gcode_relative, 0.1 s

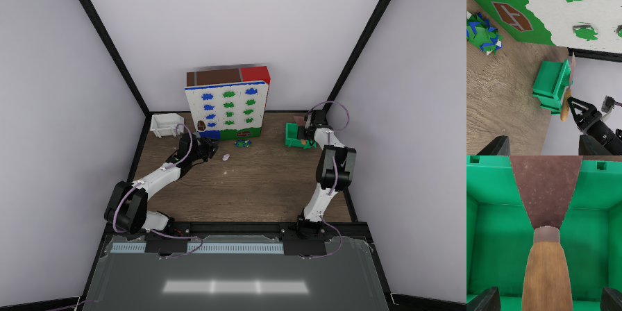R 484 -380 110, 57 -6 -82, -10 -100 0, 52. L 360 82 199, 65 -65 -39, 28 -27 92, 36. Camera -168 0 958, 52 1 -85, 0 -100 -1

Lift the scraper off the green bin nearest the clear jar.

T1 G91 G1 X-0.4 Y0.0 Z-1.3 A0.0 B0.2 C0.0 S45.9
T2 G91 G1 X0.0 Y0.0 Z0.0 A0.0 B0.0 C0.0 S35.3
